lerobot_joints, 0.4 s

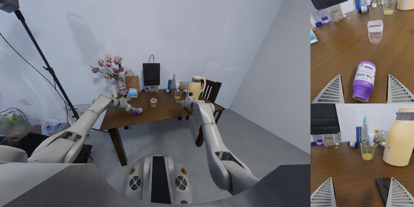R joints -67 -1 1 -103 0 -54 0, 522 -247 157, 92 -2 -39, -2 -100 1, 119. L joints 54 31 14 -85 -4 49 -40, 494 228 91, 68 -37 -63, -56 -82 -13, 95. Base. Camera -239 26 575, 86 0 -50, 0 -100 0
{"right_j1.pos": -66.5, "right_j2.pos": -0.6, "right_j3.pos": 0.9, "right_j4.pos": -102.9, "right_j5.pos": 0.1, "right_j6.pos": -53.7, "right_j7.pos": -0.3, "right_grip.pos": 99, "left_j1.pos": 54.3, "left_j2.pos": 31.0, "left_j3.pos": 14.4, "left_j4.pos": -85.2, "left_j5.pos": -4.1, "left_j6.pos": 48.8, "left_j7.pos": -39.6, "left_grip.pos": 79, "forward.pos": 0.0, "left.pos": 0.0, "turn_left.pos": 0.0}

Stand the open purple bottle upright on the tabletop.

{"right_j1.pos": -66.5, "right_j2.pos": -0.6, "right_j3.pos": 0.9, "right_j4.pos": -102.9, "right_j5.pos": 0.1, "right_j6.pos": -53.7, "right_j7.pos": -0.3, "right_grip.pos": 100, "left_j1.pos": 46.9, "left_j2.pos": 34.6, "left_j3.pos": 21.8, "left_j4.pos": -74.6, "left_j5.pos": -2.9, "left_j6.pos": 40.3, "left_j7.pos": -49.7, "left_grip.pos": 80, "forward.pos": -0.1, "left.pos": 0.0, "turn_left.pos": 0.0}
